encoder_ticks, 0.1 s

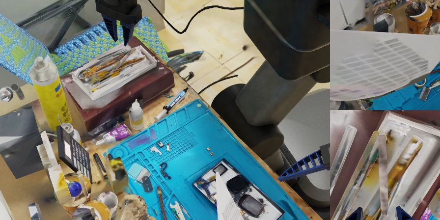R joints -62 -76 57 -125 99 -79 -59, 315 -206 187, 4 5 -100, -55 83 2, 27. L joints 35 39 73 -131 -73 -81 -56, 245 409 353, 76 -31 -57, -39 -92 -1, 102. Camera 537 583 984, -24 -54 -80, -92 40 0
1343,1186,2694,624,3177,1146,1379,27,2441,2490,2878,555,1213,1125,1410,102

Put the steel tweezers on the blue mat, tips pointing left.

1323,1279,2743,698,3216,1111,1378,26,2441,2490,2878,555,1213,1125,1410,102
